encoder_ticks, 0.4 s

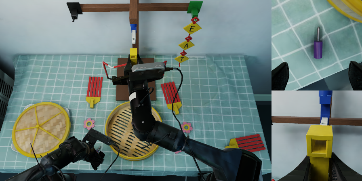R joints 63 92 -85 -88 58 90, 349 2 420, 99 12 -7, 12 -99 0, 18. L joints -45 65 -26 -1 49 -17, 112 185 74, 7 -3 -100, -47 -88 -1, 74. Camera 0 -10 949, 41 1 -91, 0 -100 -1
2765,3093,1080,1052,2712,3077,18,1541,2784,1753,2036,2606,1855,74

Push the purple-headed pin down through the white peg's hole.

2737,3109,1073,1045,2685,3085,4,1541,2784,1753,2036,2606,1855,74
